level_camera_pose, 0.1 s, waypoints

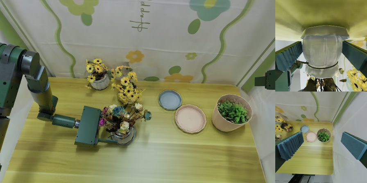R 364 415 301, 1 83 56, 100 0 -2, 86. L -94 782 307, 94 35 -7, 8 1 100, 84. Camera 818, 0 84 55, 100 0 0
R591604325501583556600500498086 L476695327594535493508501600084

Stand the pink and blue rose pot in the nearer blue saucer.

L477696328594534493507500600068
